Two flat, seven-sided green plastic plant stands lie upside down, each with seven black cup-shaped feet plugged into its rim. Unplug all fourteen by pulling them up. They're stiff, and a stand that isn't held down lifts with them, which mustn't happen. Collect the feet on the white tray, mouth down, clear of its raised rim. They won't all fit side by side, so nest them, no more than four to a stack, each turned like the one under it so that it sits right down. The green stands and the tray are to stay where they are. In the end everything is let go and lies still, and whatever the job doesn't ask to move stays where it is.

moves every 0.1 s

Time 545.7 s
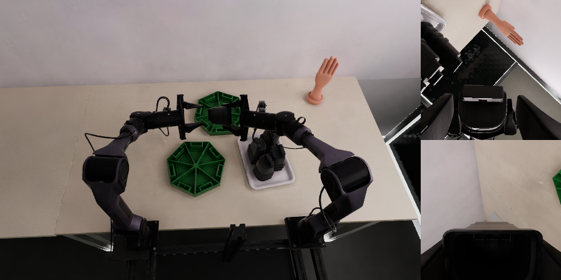C560 R511690384419540543503576435074 L492692387591526533498425566062

L514504506
L516505507
L516505507
L515504506
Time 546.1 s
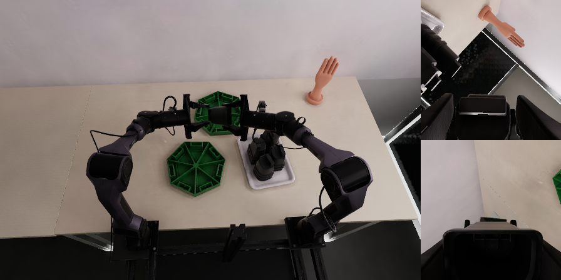C560 R511690384419540543503576435074 L498694389591526533498424565062

L511503504501500500495
L507502503501500500495
L503501502501500500468
L501500501500500500470
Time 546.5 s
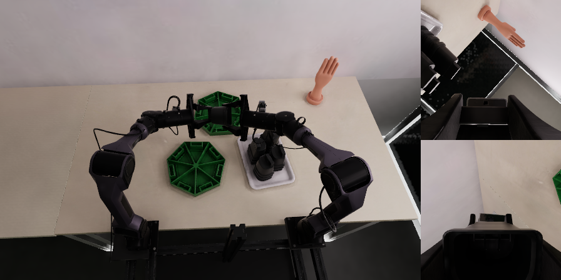C560 R511690384419540543503576436074 L500695390591526533498424565042

L500499500500500500484
L500499500500500500489
L500499500500500500489
L500499500500500500489
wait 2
R500501500500500500525
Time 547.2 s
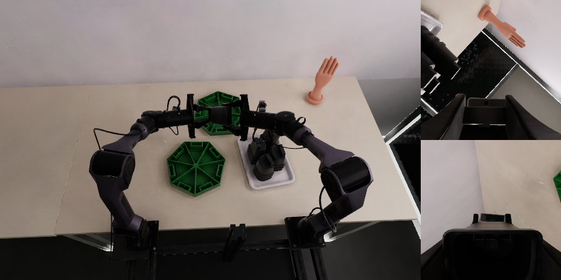C560 R511689384419540543503576436077 L500695390591526533498424565039

R500500500500500500525
R500500500500500500517
hold
hold
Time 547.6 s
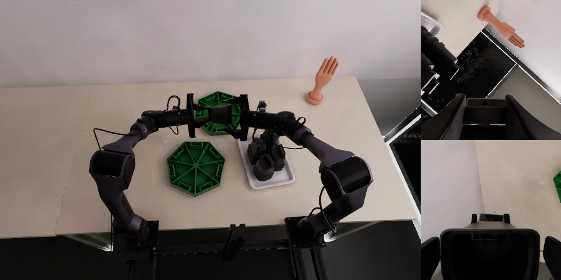C560 R511689384419540543503576436097 L500694390591526534498424565039

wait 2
R508498498 L492503501
R515497496 L484505502
R528494496501501499500 L488506500502504503490
R538492498502503497500 L493508497505506506490
